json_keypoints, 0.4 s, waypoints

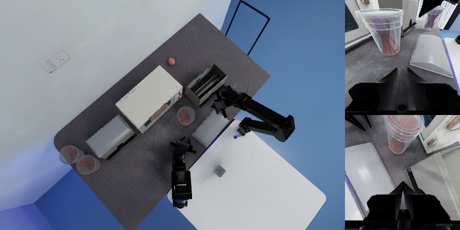R 242 -249 106, 43 32 -84, 86 -42 28, 0. L 224 0 28, 34 -82 -46, -92 -39 1, 27. Camera 154 203 1314, 18 -19 -96, -72 -69 0
{"right": {"points": [189.7, -288.1, 207.5, 232.9, -245.2, 103.6, 250.1, -253.7, 109.2]}, "left": {"points": [183.5, 98.4, 83.6, 202.7, -9.1, 28.5, 246.0, 9.1, 28.3]}}

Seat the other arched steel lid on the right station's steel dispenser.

{"right": {"points": [163.9, -330.5, 180.9, 200.7, -285.7, 75.4, 219.2, -287.6, 82.9]}, "left": {"points": [139.4, 87.1, 96.0, 181.1, -10.4, 39.0, 198.6, -0.8, 39.0]}}
